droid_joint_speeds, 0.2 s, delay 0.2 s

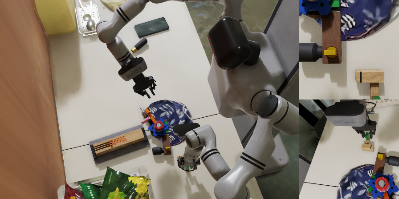R joints -89 -80 -8 -41 -11 -84 90, 304 -70 204, -40 40 -83, 91 24 -33, 16. L joints -40 -80 149 113 124 76 -162, 209 201 44, 1 0 -100, -99 12 -1, 29. Camera 436 542 1385, -9 -44 -89, -98 21 0

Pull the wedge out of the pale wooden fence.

[0.00, 0.00, 0.00, 0.00, 0.00, 0.00, 0.00, 0.76, 0.02, -0.03, 0.03, -0.05, 0.04, -0.03, 0.02, 0.56]
